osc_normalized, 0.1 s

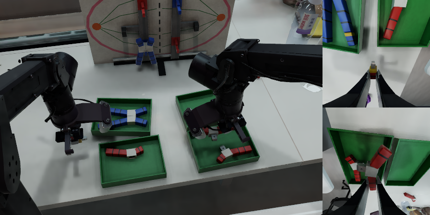R 263 -110 63, 4 -10 -99, 98 18 2, 16. L 291 265 54, 0 -1 -100, -100 -4 0, 15. Camera -148 109 715, 60 -8 -79, -14 -99 0

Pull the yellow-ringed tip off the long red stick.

[0.000, 0.000, 0.000, -0.002, 0.006, -0.007, 1.00, 0.000, 0.000, 0.000, 0.000, 0.000, 0.000, 1.00]
